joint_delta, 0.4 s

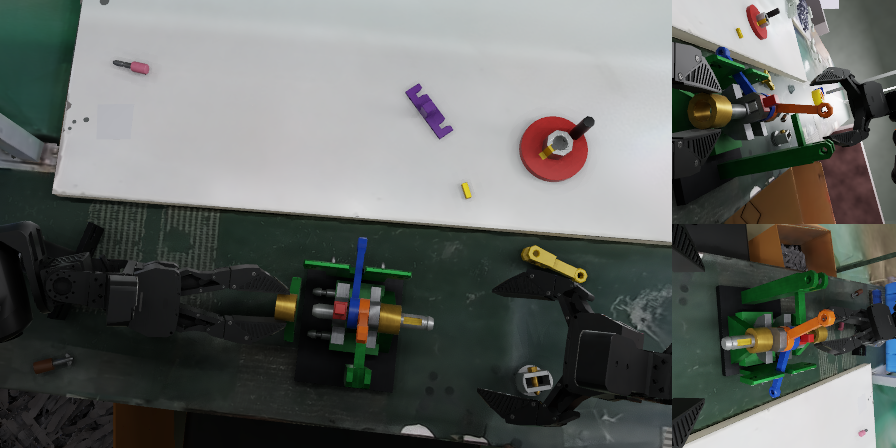R joints 47 -49 -29 -154 -16 36 67, 230 -155 114, 7 70 -71, 99 -10 0, 108. L joints -69 72 -122 -104 28 -43 -19, 249 87 65, 4 -96 -28, -96 4 -26, 35. Camera 203 9 893, 18 2 -98, 9 -100 0

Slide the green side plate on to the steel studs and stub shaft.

R500500500500500500500501 L511488500508502492513465
